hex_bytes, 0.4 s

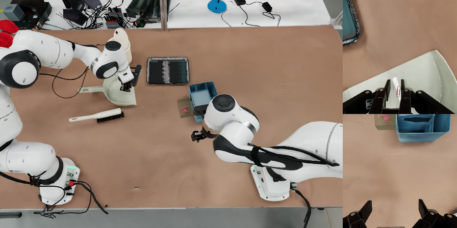R 162 955 308, 1 100 0, 98 -1 20, 88. L -252 1106 666, 1 100 -3, -24 -2 -97, 24. Camera 1141, 0 91 41, 100 0 0

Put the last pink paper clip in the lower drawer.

80080080080080080000278D7FF8667FE7FC7F6BAC
